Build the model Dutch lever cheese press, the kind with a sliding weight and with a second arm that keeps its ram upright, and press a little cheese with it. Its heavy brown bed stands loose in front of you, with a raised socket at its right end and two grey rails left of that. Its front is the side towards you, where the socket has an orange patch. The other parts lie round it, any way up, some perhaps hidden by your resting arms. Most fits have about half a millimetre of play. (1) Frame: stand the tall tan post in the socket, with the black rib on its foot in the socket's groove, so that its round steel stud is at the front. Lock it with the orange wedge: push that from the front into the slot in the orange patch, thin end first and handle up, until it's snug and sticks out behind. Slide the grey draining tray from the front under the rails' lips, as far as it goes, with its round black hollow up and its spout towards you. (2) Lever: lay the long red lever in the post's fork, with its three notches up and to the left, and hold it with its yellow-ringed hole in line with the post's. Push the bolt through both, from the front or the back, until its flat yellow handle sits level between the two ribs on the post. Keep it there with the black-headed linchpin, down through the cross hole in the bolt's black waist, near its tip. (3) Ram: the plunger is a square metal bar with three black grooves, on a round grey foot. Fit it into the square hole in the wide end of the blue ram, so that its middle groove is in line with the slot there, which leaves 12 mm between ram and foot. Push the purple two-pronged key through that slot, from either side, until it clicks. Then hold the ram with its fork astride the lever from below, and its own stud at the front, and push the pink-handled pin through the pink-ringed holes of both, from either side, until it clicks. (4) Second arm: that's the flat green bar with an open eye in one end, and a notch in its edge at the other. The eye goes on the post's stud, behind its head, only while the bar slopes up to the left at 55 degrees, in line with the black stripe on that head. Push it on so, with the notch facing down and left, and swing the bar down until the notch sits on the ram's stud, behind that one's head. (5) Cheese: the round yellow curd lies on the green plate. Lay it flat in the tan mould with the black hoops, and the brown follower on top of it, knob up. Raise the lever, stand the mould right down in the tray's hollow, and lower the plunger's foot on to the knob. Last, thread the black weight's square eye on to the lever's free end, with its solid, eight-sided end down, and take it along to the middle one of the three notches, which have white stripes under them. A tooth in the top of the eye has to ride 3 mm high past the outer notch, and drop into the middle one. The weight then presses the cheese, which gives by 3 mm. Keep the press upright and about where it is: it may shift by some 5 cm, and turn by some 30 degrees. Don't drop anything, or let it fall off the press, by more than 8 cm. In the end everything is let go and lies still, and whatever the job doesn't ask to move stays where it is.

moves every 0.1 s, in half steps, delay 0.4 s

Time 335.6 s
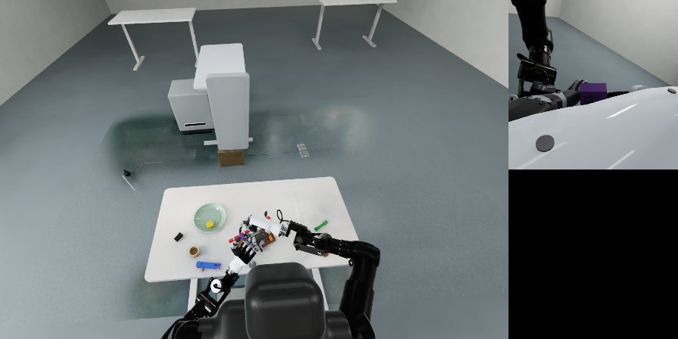C549 R482715349416517449447460575024e596698322 L478714348485408536580510560011e421747264

R500500500500500500509
hold
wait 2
R500500500500500500517
R500500500500500500517
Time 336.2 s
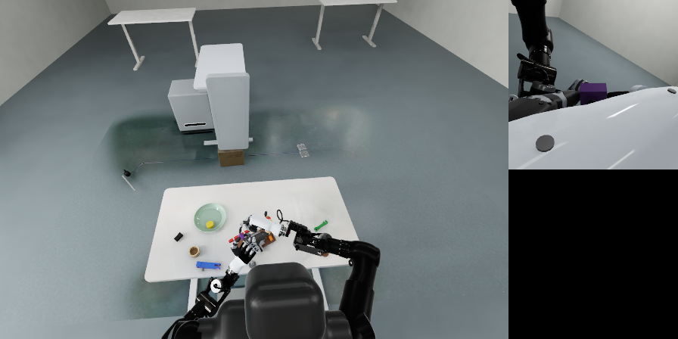C549 R482715349416517449447460575025e596698322 L478714348485408536580510560011e421747264

R500500500500500500509
hold
hold
hold
R504500500
